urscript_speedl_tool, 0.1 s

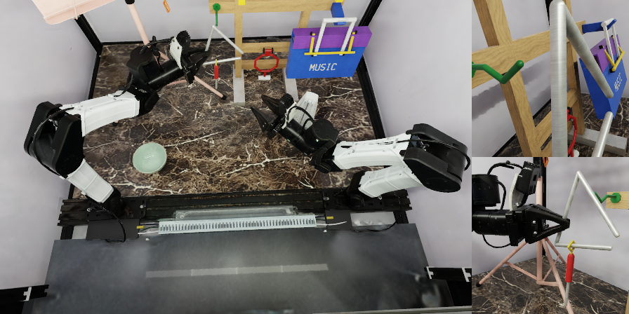R 63 614 417, -75 -20 63, 64 0 76, 44. L -93 584 577, 84 -5 54, 54 16 -83, 8. Camera 878, -1 92 38, 100 1 0

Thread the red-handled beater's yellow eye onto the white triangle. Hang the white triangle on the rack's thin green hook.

speedl(in_tool([0.000, 0.000, 0.000, 0.00, 0.00, 0.00]), a=5) # right
rq_move(134) # right
speedl(in_tool([-0.017, -0.004, 0.010, 0.00, 0.00, 0.00]), a=5) # left
rq_move(255) # left
